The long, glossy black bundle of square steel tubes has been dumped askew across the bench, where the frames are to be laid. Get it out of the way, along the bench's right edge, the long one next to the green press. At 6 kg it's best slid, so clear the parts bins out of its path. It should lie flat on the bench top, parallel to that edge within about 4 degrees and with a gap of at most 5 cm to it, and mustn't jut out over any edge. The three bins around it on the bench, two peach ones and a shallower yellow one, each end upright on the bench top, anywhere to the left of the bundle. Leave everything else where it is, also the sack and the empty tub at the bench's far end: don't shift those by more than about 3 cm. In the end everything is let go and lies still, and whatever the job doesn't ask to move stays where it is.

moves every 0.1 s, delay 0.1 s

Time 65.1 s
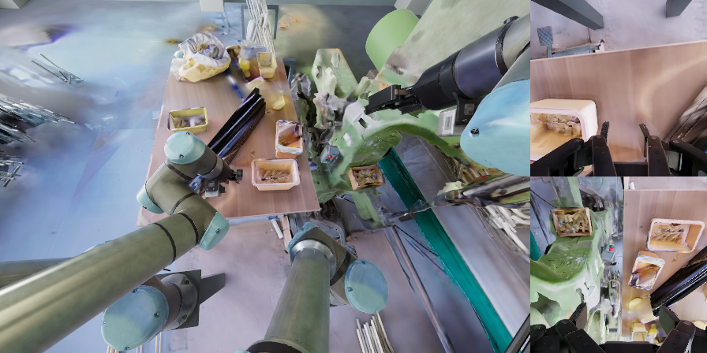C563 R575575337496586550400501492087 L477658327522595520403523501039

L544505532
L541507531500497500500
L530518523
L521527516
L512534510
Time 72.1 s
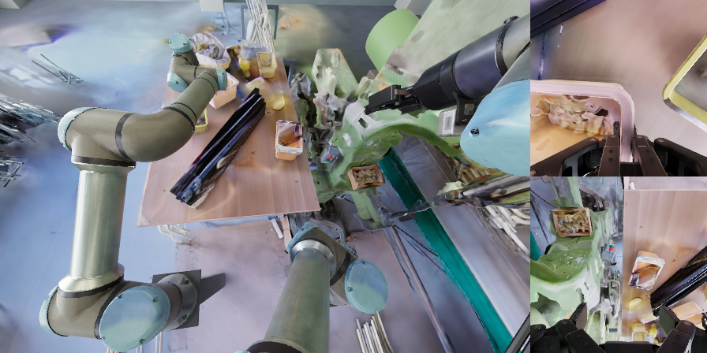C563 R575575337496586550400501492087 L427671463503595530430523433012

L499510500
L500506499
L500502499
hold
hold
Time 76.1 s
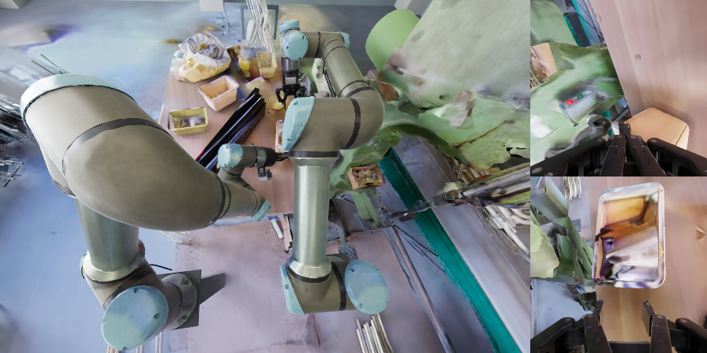C563 R541656426516594470402517503050 L535660357572558538431567527000

L500503499
L500502499
L500502499
L500502500
L500502500
L500502500
L499502499
L499502499
L499502499
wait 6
R499508499498501500500 L500507503
R499516497497501500500 L500513505
R499528496494501500500 L500523510
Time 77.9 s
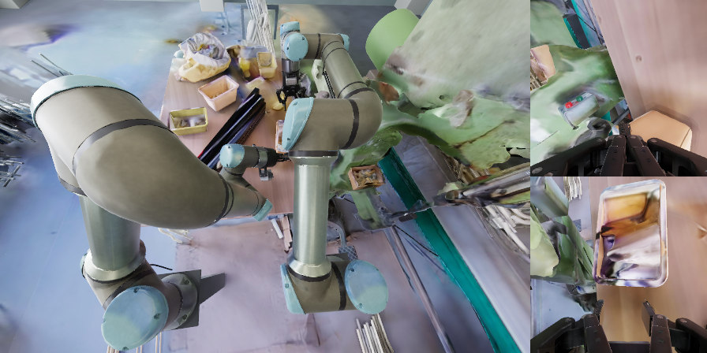C563 R541659426516594468402517503050 L536663358572559537431567527000

R499533495493501501500 L500528512
R499537495492501501500 L500530514
R499534494493502501500 L501526513
R498525492495501500500 L501516513
R498516491497501500500 L501509513
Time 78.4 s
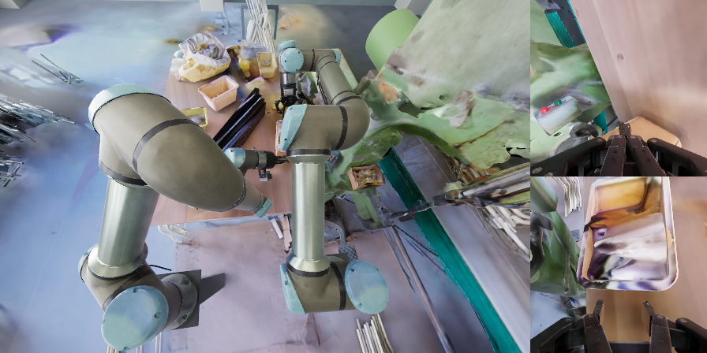C563 R541674424514590458401517503050 L536674363572559537431567527000

R498507490 L501502511
R498500492 L501502509
R498497493 L501500506
R498497495 L500500505
R497496497 L501499504
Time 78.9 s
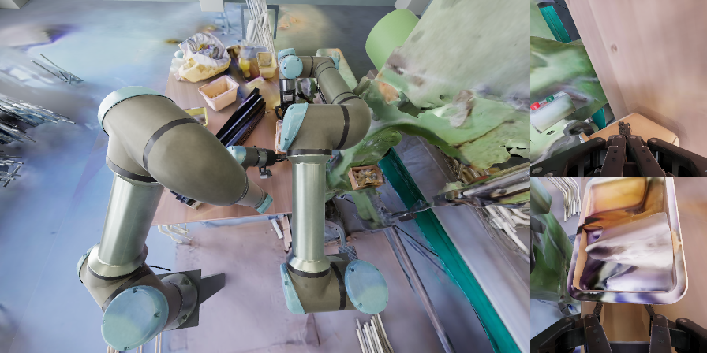C563 R541678419514589456402517503050 L536676367572559537431567527000

R497496498 L501500504
R497496500 L501500502
R498497501
R498496501
R498497501
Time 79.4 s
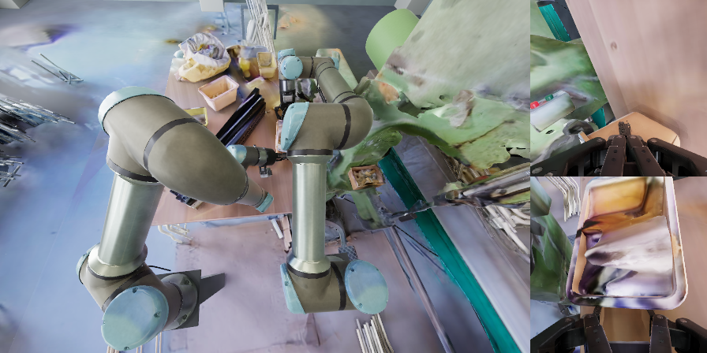C563 R541678418514589456402517503050 L536676368572559537431567527000

R498497501
R498497501
R498498500
R498498500
R498496501
R498496501
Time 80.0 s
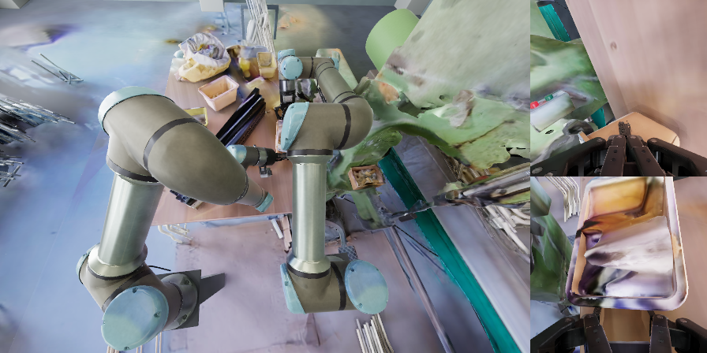C563 R541678418514589456402517503050 L536676368572559537431567527000

R499497501
hold
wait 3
R499495500 L500495501
R499491499 L500490501
R500486499 L500485501
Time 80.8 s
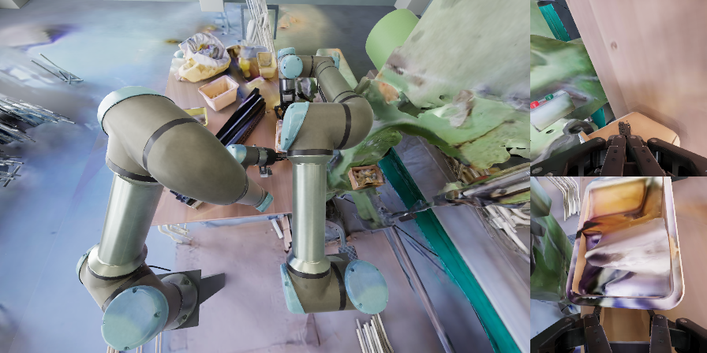C563 R541676419514589457402517503050 L536675368572559537431567527000

R500485498 L500483501
R500483498 L499482501
R500483498 L499482501
R500485498 L499484501
R500488498 L499487501
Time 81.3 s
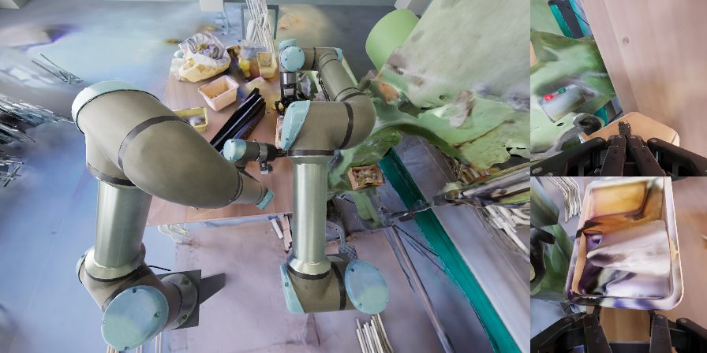C563 R541669419514589457402517503050 L536668368572559537431567527000

R500494498 L499492501
R500498498 L499496501
R500501498
R500501498
R500501498
R500501498
R500501498
R500501498
R500501498
R500501498
R500501498
R500501498
R500501498
R497494495 L496493498
R495488493499501500500 L492486496
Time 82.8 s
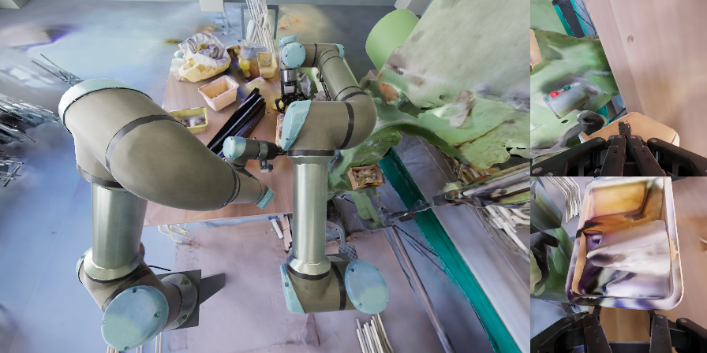C563 R541666419514589457402517503050 L536666368572559537431567527000

R491479489499502500500 L487478492501501500500
R490475488499503500500 L484474491501502500500
R488472487499503500500 L482472490501503500500
R488473487499503500500 L481472491500503500500
R485475487500503500500 L478474491500503500500
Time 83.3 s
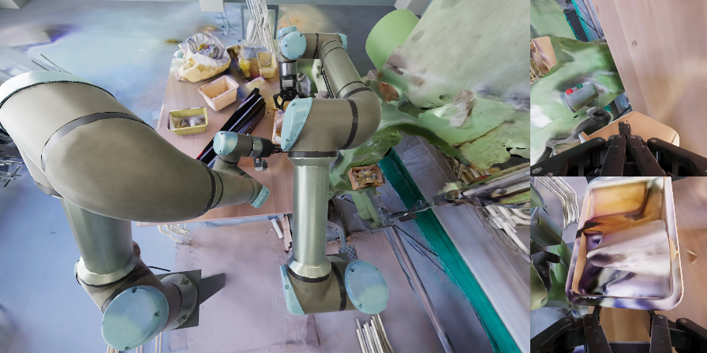C563 R537656415512589456402517507050 L531655364573559535432567529000

R482476487500504500500 L476475492500503500500
R477480488499505500500 L468479493500505500500
R474482488499506500500 L463481494501506500500
R468487489499508500500 L454486496501508500500
R466492490499510500500 L450490497501509500500
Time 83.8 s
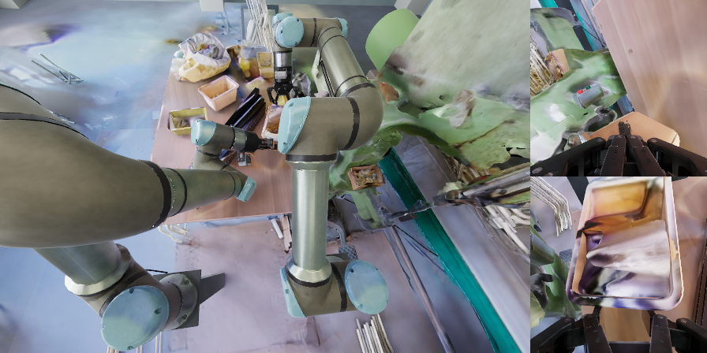C563 R527646410509589456403517514050 L517645360576559529435567535000

R463496492499511500500 L445495500500511500500
R463502492498511500500 L445497501500511500500
R463504493499511500500 L445498503500511500500
R463503492499511500500 L446498503501511500500
R463503492499511500500 L446499503501512500500
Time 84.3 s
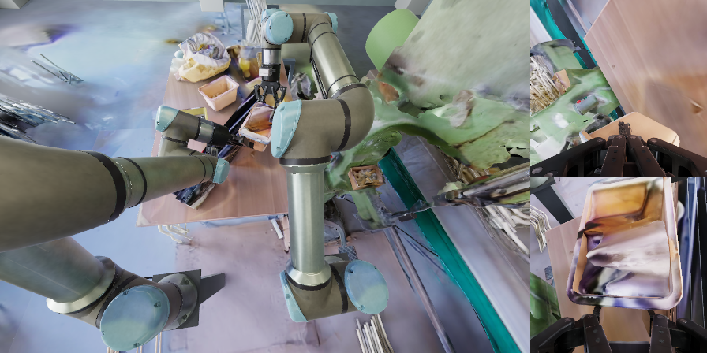C563 R511644408501589455407517531050 L493644360579559516441567545000

R463502491499512500500 L446498504501512500500
R462503491499512500500 L446498505501512499500
R462504490499512500500 L446498505501512499500
R462500490499512501500 L446498505501513499500
R462501489499513501500 L446499505500513500500
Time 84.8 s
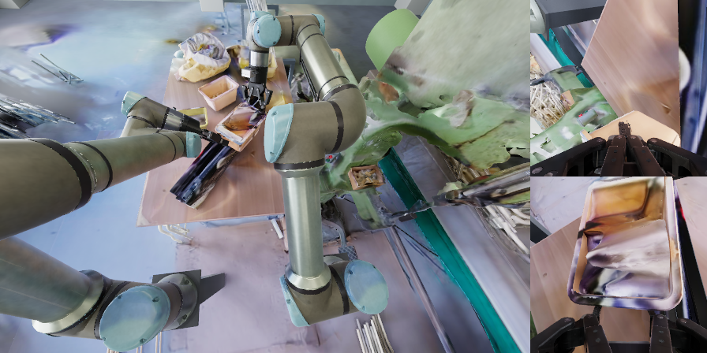C563 R495644405493589455414517548050 L467644361581559501451567555000

R461500489499513500500 L447499506500513500500
R461500489500513500500 L448500506500513500500
R461500488500513500500 L448501507501513499500
R461500488500513501500 L448501507501513499500
R460500488499512500500 L448501507500513499500
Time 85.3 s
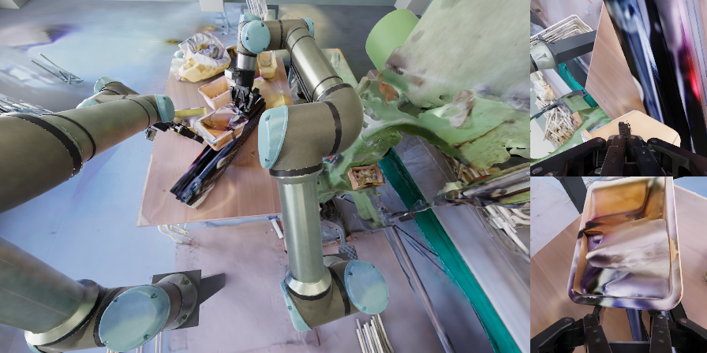C563 R479644400484589458426517565050 L442643364579559484463567564000

R459500488499512500500 L449500507500513500500
R459501487500513500500 L449501508500513500500
R459501487500513501500 L450501508500513500500
R458500487500512501500 L451502508500513499500
R458499487500512501500 L451501508500512499500
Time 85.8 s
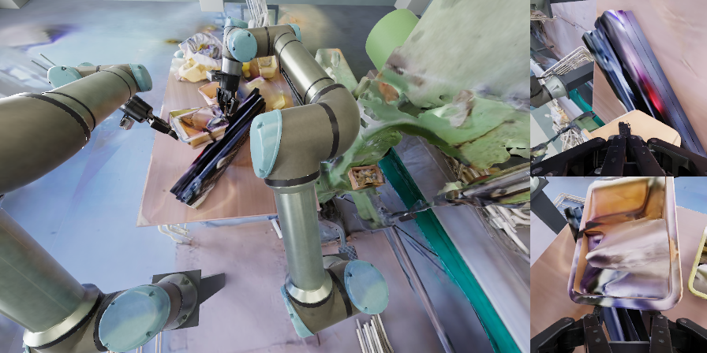C563 R461644396475589462441517579050 L418643367574559468477567571000

R457500487500512500500 L452502508500512499500
R457500487500512500500 L452502508500511500500
R456500488499511500500 L453502508500511500500
R456501487499511501500 L453502508500511500500
R456501488500511501500 L454504508499511499500
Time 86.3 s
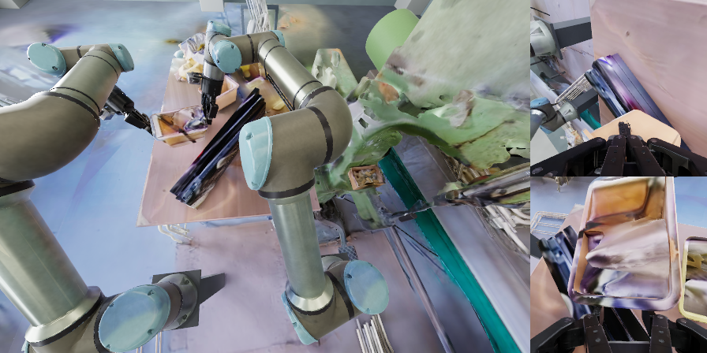C563 R443644391469589467457518588050 L395643370567559455491567574000

R456506487500511501500 L454506508499511499500
R460512489500509500500 L460513507499510499500
R464518490500508500500 L465520506500509500500
R474530493499505500500 L477529503500505500500
R482534495 L486533501
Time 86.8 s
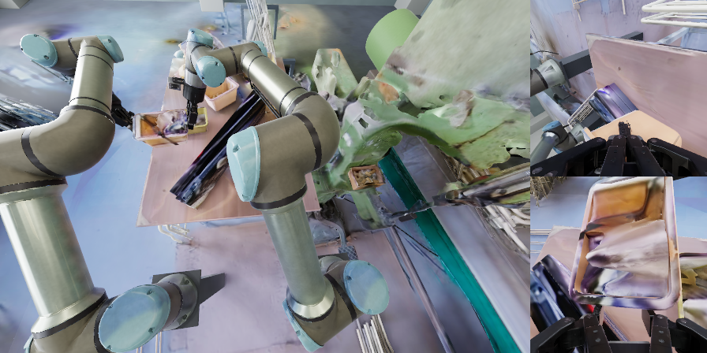C563 R426648386464589473470517594050 L376648373559559445502567574000

R491538498 L496537500
R494538498 L499538500
R497539498 L502538500
R497538498 L502538500
R498533498 L503533500
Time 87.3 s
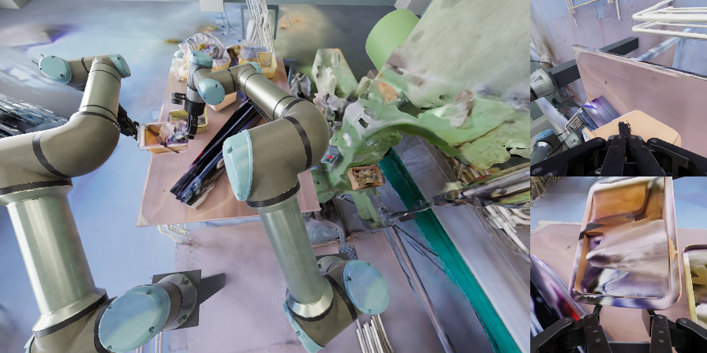C563 R423664386464589473472518594050 L372663374559559445503567575000

R498528499 L503527500
R498521498 L503520500
R498519499 L503518500
R498515498 L503515500
R498514498 L503513499
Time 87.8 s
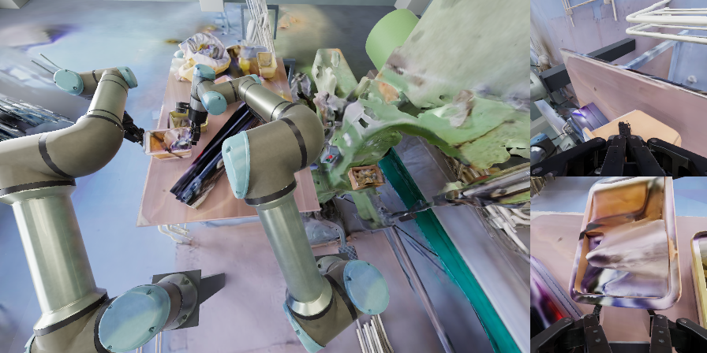C563 R423673386464589473472518594050 L372673374559559445503567575000

R498509498 L503508499
R498506499 L503505499
R498503499 L503503500
R498503499 L503503500
R498503498 L503503500
R498503498 L503503500
R498503499 L503503500
R498503499 L503503500
R498503499 L503503500
R498503498 L503503500
R498503498 L503503500
R498503498 L503503500
R498503498 L503503500
R498503498 L503503500
R503502500 L497502499
R508501501 L492501497
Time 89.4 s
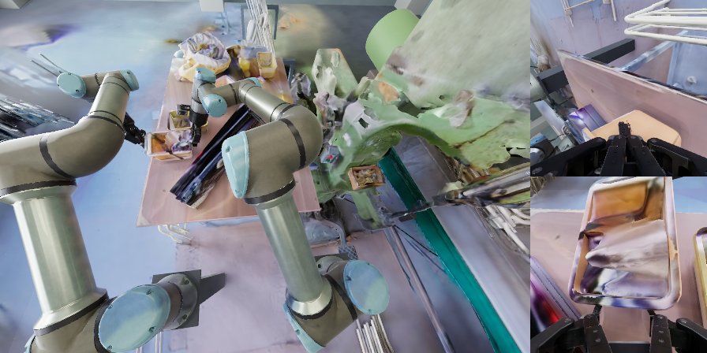C563 R423676386464589472472518594050 L372675373559559445503567575000

R514496503501500500500 L488497490501501500500
R517491506502501499500 L488494483502502500500
R516477511505506494500 L496484466509506502500
R515465515508511489500 L502477454515509504500
R521466532513519483460 L512471441524515507500
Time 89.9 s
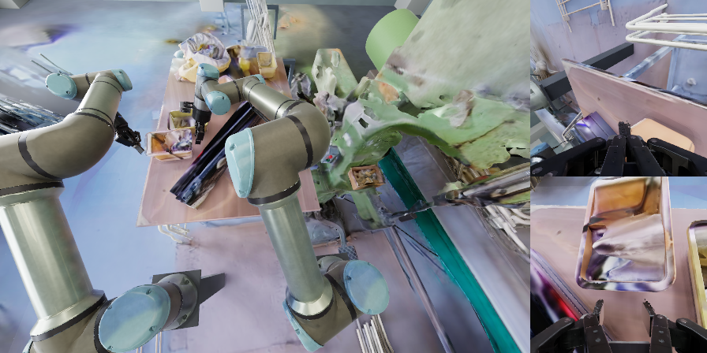C563 R428670388466591477476515596050 L369671365556564446505562579000

R527476545517522479460 L516472441528518509500
R535492560519526476460 L530479449532520510500
R536501563520526476466 L540485461533520510500
R538510567519527476482 L557498479532520509500
R539509567519526476491 L567504488531520509500
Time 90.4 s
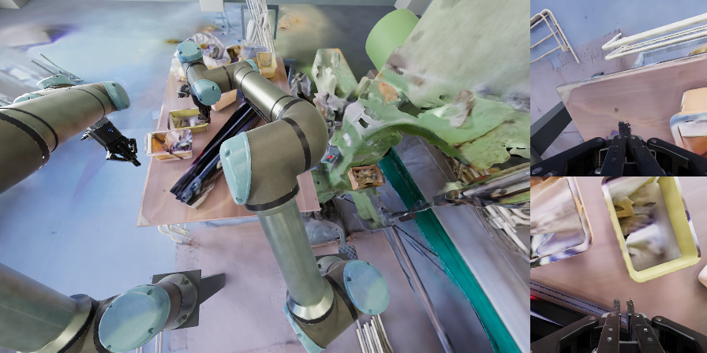C563 R442662411497599511514490598005 L380661343532590471524522595000

R536508562516522479500 L567510498525516508500
R533509556514518482500 L562510500520513506500
R523509539508512489500 L543508502512508504500
R516507526505508493500 L530506500507505502500
R509506511501503497500 L512503499502502501500
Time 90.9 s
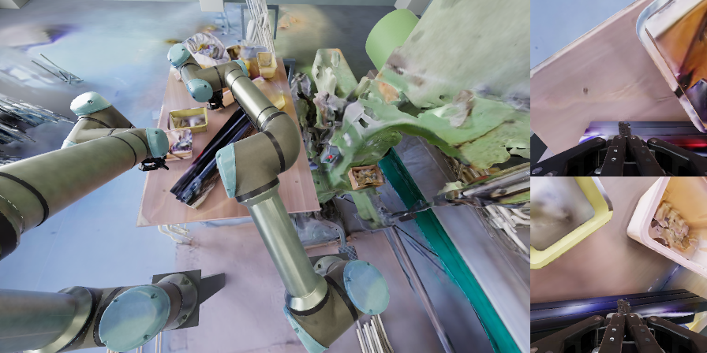C563 R455664435530591528535462586000 L406664342519598498544493590000

R505506505 L506502499
R503505501
R502505501
R502505501
R502505501
R502504501
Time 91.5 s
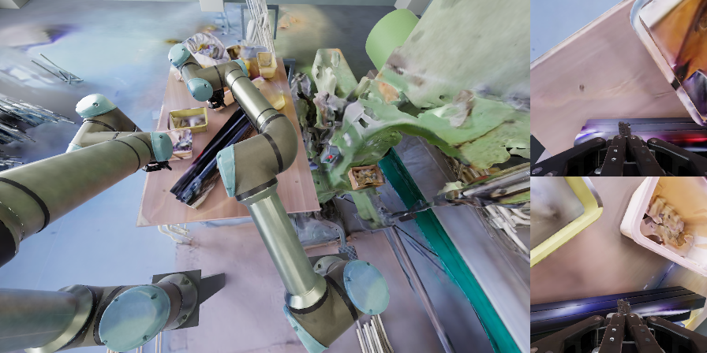C563 R457664437532590529536460585000 L408665342519598499545492589000

R502504501
R502505500
R502505500
R502505500
R502503501
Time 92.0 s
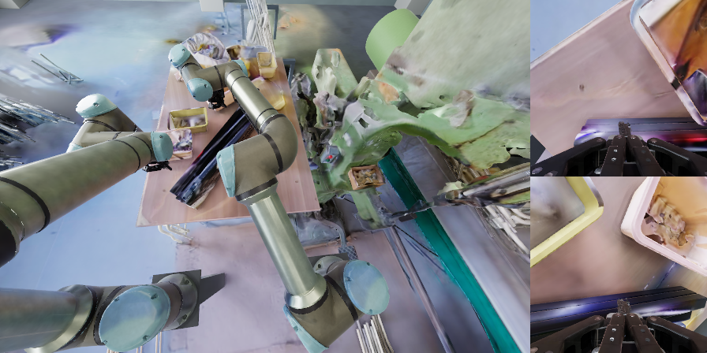C563 R457664437532590529536461585000 L408665342519598499545493589000

R502503501
R502503501
R502503501
R502503501
R502503501
R501503500
R501502500
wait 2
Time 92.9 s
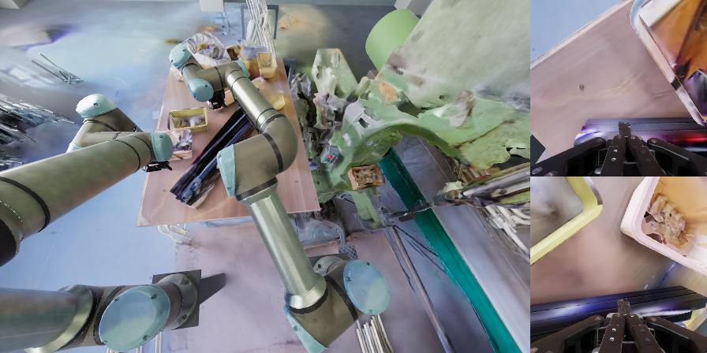C563 R457665437532590528536461585000 L408665342519598499545493589000

hold
R501508500 L501508499
R503516499 L502516499
R506533498 L505533498
R508544496 L506544498
R508542496 L508547497
R508536496 L508540496
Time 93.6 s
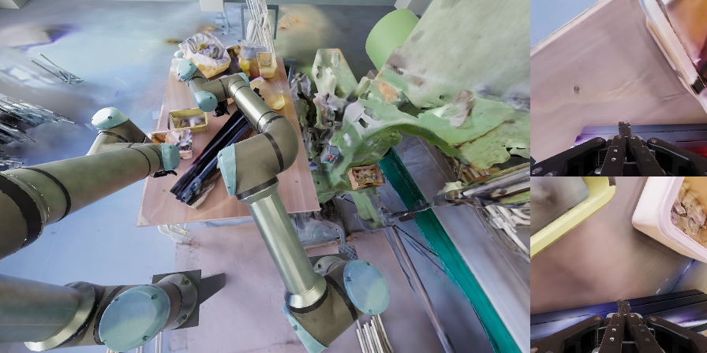C563 R459678436533590528536461585000 L410677341519598499545493589000

R510522496 L511526495
R512514495 L512516494
R512504494 L515505493
R510498495501499501500 L517502491501498500500
R512496495500497500500 L524499489501496500500
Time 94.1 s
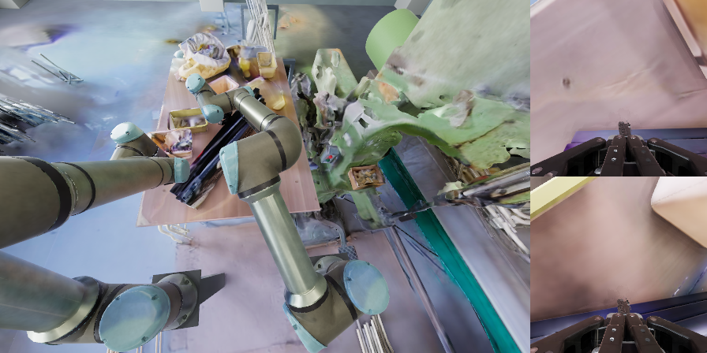C563 R464688434532590528535461585000 L415687339518598499545493589000

R512497496500495500500 L529499488501494500500
R514497496499493500500 L536499486499493498500
R514497495499493501500 L540499485499493497500
R515496495498493501500 L544499484498493496500
R515496496498493502500 L544498485499492496500
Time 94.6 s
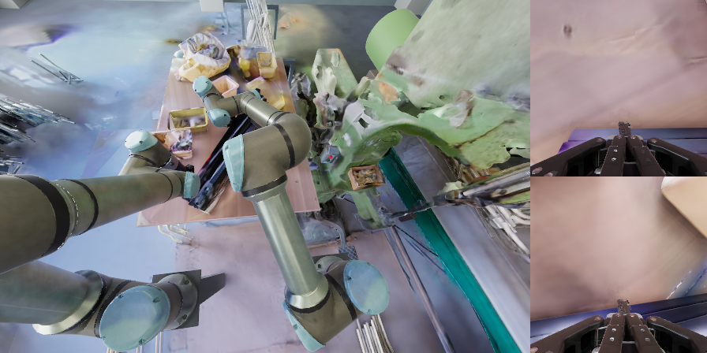C563 R470688431529591530528462588000 L430687332520598500536493593000

R515496497498492502500 L544498487498492495500
R515496497498492501500 L545498488499492495500
R515497498498493501500 L545499489499493495500
R515497498498493501500 L545498489499492495500
R514497498498493501500 L545498491498492495500
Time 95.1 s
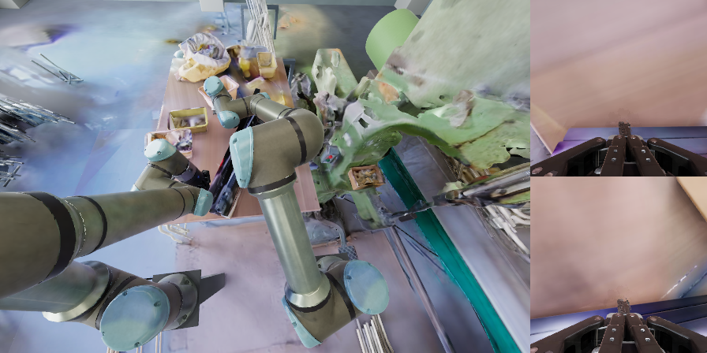C563 R477688430524592529518466592000 L450687326526596500524493597000

R515496498498493501500 L546498492498492495500
R515496499498493501500 L546499494499493495500
R515496499498492501500 L546499494499493494500
R515496500498492501500 L546499495499492495500
R516497500498493501500 L546499496499492495500
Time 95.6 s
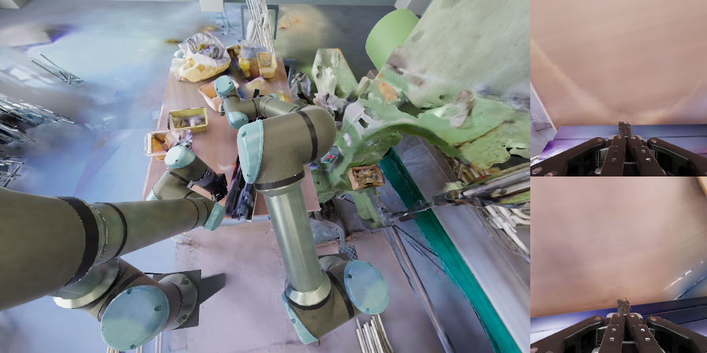C563 R484688429520594528507470595000 L470687323534594502511494599000

R516497501498493501500 L546499497500492495500
R516497501498493500500 L545500498500493495500
R516496502498493500500 L546499500500493495500
R517496502498493500500 L546499502499493495500
R519496504498493501500 L547498505500493494500
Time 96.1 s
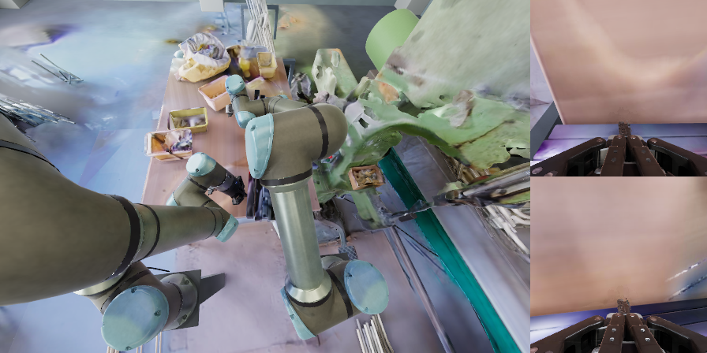C563 R491688429516595527496473596000 L490687322540592505499495600000

R520497506497494501500 L546499507500493494500
R523497509497495500500 L546499510500494494500
R526497511497496500500 L545498512500495494500
R531498514497497500500 L544498516500497493500
R534498517497498500500 L543498518501498492500
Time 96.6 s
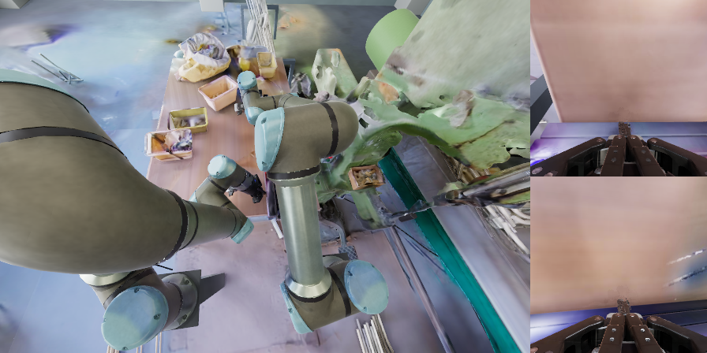C563 R501687432513596523488478597000 L510687326547588509489496599000

R537498520496500500500 L542498521501499492500
R539499521496501500500 L542498520501500492500
R536500520496501500500 L537498519500500493500
R532500517497500499500 L533499517500501493500
R522500512 L523498512500500495500
